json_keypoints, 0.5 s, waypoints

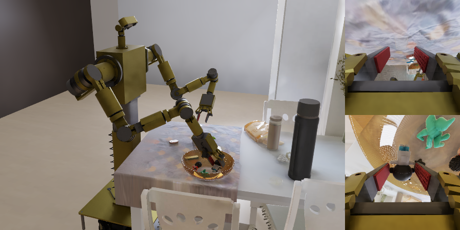R 652 -282 76, 38 36 -85, -89 38 -23, 54. L 412 310 64, -3 -77 -64, 100 -5 1, 52. Camera 939 -1744 871, -32 88 -34, 94 34 0
{"right": {"points": [607.0, -325.3, 178.3, 685.4, -296.5, 84.5, 619.1, -268.2, 67.1]}, "left": {"points": [416.3, 402.2, 140.2, 447.9, 307.8, 64.2, 376.4, 311.6, 63.6]}}

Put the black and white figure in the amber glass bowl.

{"right": {"points": [608.3, -325.9, 169.9, 693.4, -300.0, 77.8, 613.6, -265.6, 57.1]}, "left": {"points": [416.4, 402.2, 140.4, 448.3, 307.8, 64.4, 376.3, 311.6, 63.7]}}
